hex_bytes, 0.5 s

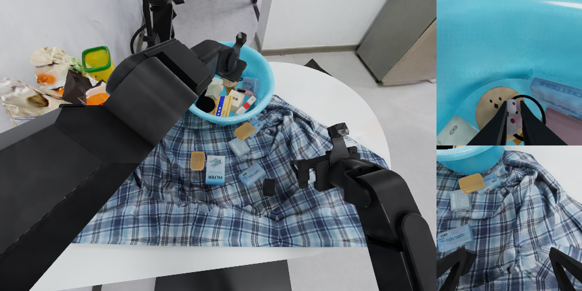R 237 443 214, -19 71 68, 96 0 27, 99. L 61 482 570, 31 82 49, 84 0 -54, 15. Base. Camera 569, 0 87 50, 100 0 0

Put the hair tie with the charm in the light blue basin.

8008008008008008000207FD804803800800800A2C800800800
